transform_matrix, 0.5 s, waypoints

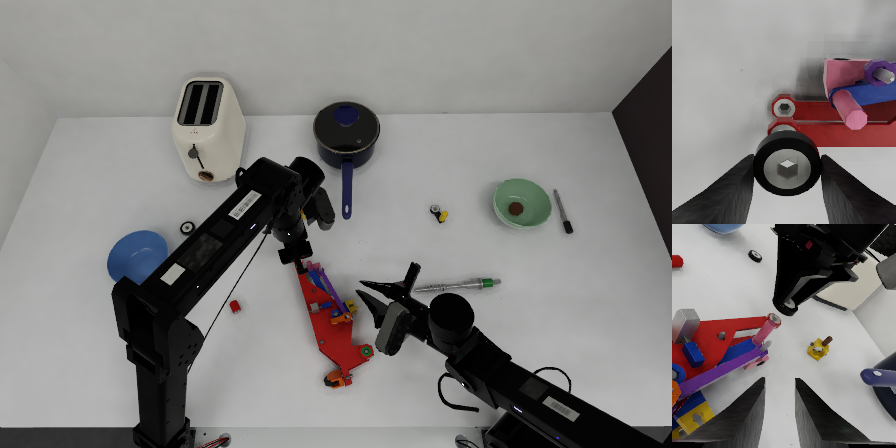R 263 -47 116, 57 78 -27, 75 -35 56, 17. L 357 93 90, 0 -1 -100, -95 -31 0, 33. Camera 56 -1 805, 44 1 -90, 0 -100 -1
right matrix: -0.337 0.751 0.567 0.263 0.523 -0.352 0.777 -0.047 0.783 0.558 -0.274 0.116; gripper: 0.017
left matrix: 0.314 -0.949 0.002 0.357 -0.949 -0.314 -0.010 0.093 0.010 0.002 -1.000 0.090; gripper: 0.033

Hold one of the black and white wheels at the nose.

right matrix: -0.336 0.752 0.568 0.263 0.524 -0.352 0.776 -0.047 0.783 0.558 -0.276 0.115; gripper: 0.016
left matrix: 0.305 -0.952 0.005 0.358 -0.952 -0.305 -0.006 0.093 0.007 -0.003 -1.000 0.078; gripper: 0.000
